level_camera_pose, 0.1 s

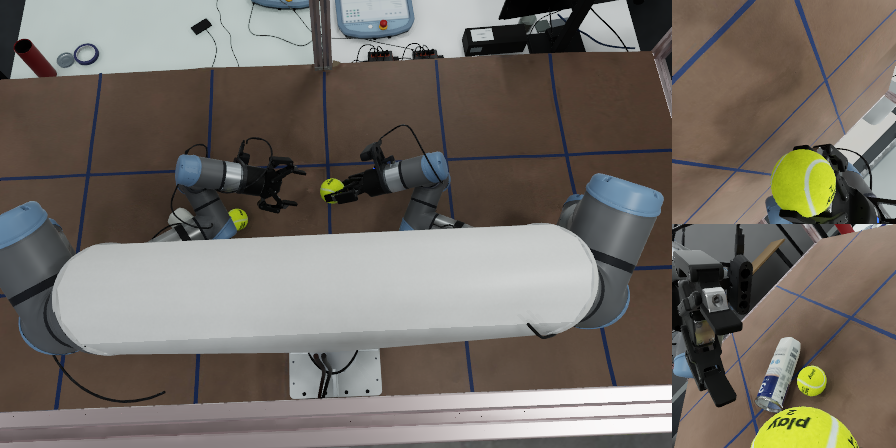R -35 1350 572, -88 47 -3, 31 62 72, 68. L -114 1300 563, 89 46 3, 30 -62 72, 87. Camera 1587, -1 94 33, 100 2 0
R491837393412547497531562572068 L471825391589546503530438572087

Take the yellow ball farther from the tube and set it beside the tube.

R490838393412547497531563572028 L471825391589546503530438572088
